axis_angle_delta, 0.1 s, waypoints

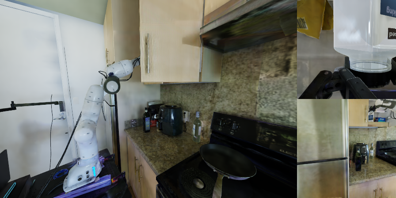R 760 -136 809, 96 -6 -27, 7 100 0, 55. Camera -41 -739 563, 61 78 -14, 79 -61 -1

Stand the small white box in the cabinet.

position: 0.4 -0.5 -0.6; rotation: 0.32 -0.62 -0.71 1.2; gripper: 1.6
